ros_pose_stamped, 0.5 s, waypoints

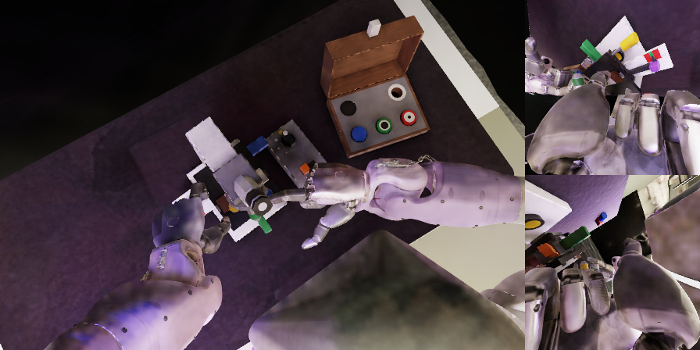R 279 -42 155, -8 86 -50, -96 -21 -20, 88, tips -68 -43 199, -68 -145 199, -28 -76 100, -9 -79 93, 10 -87 83. L 378 69 161, 2 -31 -95, 99 13 -2, 49, tips -55 67 199, -53 125 199, -23 75 103, -3 77 97, 16 85 87. Camera 247 38 952, 17 -11 -98, -54 -84 0
right_pose: {position: {x: 0.2789, y: -0.0423, z: 0.1546}, orientation: {x: -0.705, y: 0.504, z: 0.326, w: 0.379}}
right_gripper: {position: 0.0883}
right_thumb: {thumb_x: -0.0680, thumb_y: -0.0429, thumb_z: 0.1991}
right_index: {index_x: -0.0678, index_y: -0.1446, index_z: 0.1991}
right_middle: {middle_x: -0.0275, middle_y: -0.0764, middle_z: 0.0997}
right_ring: {ring_x: -0.0088, ring_y: -0.0791, ring_z: 0.0932}
right_little: {little_x: 0.0095, little_y: -0.0868, little_z: 0.0828}
left_pose: {position: {x: 0.3775, y: 0.0692, z: 0.1606}, orientation: {x: 0.651, y: 0.743, z: -0.109, w: 0.111}}
left_gripper: {position: 0.0491}
left_thumb: {thumb_x: -0.0553, thumb_y: 0.0672, thumb_z: 0.1991}
left_index: {index_x: -0.0530, index_y: 0.1255, index_z: 0.1995}
left_middle: {middle_x: -0.0226, middle_y: 0.0753, middle_z: 0.1028}
left_ring: {ring_x: -0.0029, ring_y: 0.0772, ring_z: 0.0969}
left_little: {little_x: 0.0157, little_y: 0.0846, little_z: 0.0871}

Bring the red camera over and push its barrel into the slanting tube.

right_pose: {position: {x: 0.2788, y: -0.0423, z: 0.1546}, orientation: {x: -0.705, y: 0.503, z: 0.326, w: 0.379}}
right_gripper: {position: 0.0899}
right_thumb: {thumb_x: -0.0678, thumb_y: -0.0437, thumb_z: 0.1993}
right_index: {index_x: -0.0676, index_y: -0.1443, index_z: 0.1991}
right_middle: {middle_x: -0.0276, middle_y: -0.0765, middle_z: 0.0996}
left_pose: {position: {x: 0.3798, y: 0.2092, z: 0.1243}, orientation: {x: 0.783, y: 0.618, z: 0.042, w: 0.060}}
left_gripper: {position: 0.0519}
left_thumb: {thumb_x: -0.0549, thumb_y: 0.0680, thumb_z: 0.1990}
left_index: {index_x: -0.0526, index_y: 0.1247, index_z: 0.1993}
